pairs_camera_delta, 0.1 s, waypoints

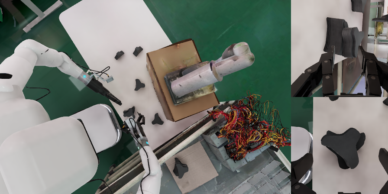R -93 128 1116, -32 -49 82, 87 -50 4, 96. L -171 38 1139, 73 57 37, 27 26 -93, 37. Camera 1220, 0 -8 -100

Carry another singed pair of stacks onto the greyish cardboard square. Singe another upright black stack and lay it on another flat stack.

R: position x=+0 y=+2 z=+1 rotation rx=-0.1 ry=-0.1 rz=-0.1 grip=+1 | L: position x=-17 y=-31 z=+1 rotation rx=+3.6 ry=+4.4 rz=-3.5 grip=+1
